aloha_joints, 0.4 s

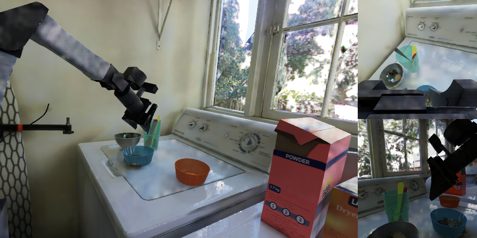R joints 18 105 77 -10 -12 0, 459 188 128, 67 43 -60, 46 -88 -12, 60. Camera 166 -511 293, 55 82 -15, 83 -55 8
[0.321, 1.826, 1.340, -0.172, -0.202, -0.002, 0.81]

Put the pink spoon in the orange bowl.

[0.469, 1.860, 1.529, -0.211, -0.002, 0.004, 0.98]
